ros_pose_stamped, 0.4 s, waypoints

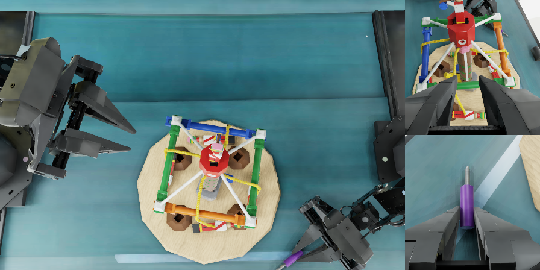R -191 -188 14, -47 66 -58, 82 57 -1, 13. L -30 112 316, -22 -84 -50, -97 24 3, 20. Camera -160 12 775, 28 -1 -96, 0 -100 1
right_pose: {position: {x: -0.1910, y: -0.1884, z: 0.0143}, orientation: {x: -0.416, y: -0.787, z: -0.207, w: 0.406}}
right_gripper: {position: 0.0129}
left_pose: {position: {x: -0.0296, y: 0.1119, z: 0.3159}, orientation: {x: 0.538, y: -0.678, z: 0.298, w: 0.403}}
left_gripper: {position: 0.0204}

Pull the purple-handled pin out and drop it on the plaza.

right_pose: {position: {x: -0.1889, y: -0.1891, z: 0.0143}, orientation: {x: -0.420, y: -0.783, z: -0.209, w: 0.408}}
right_gripper: {position: 0.0316}
left_pose: {position: {x: -0.0299, y: 0.1113, z: 0.3156}, orientation: {x: 0.536, y: -0.679, z: 0.302, w: 0.400}}
left_gripper: {position: 0.0201}
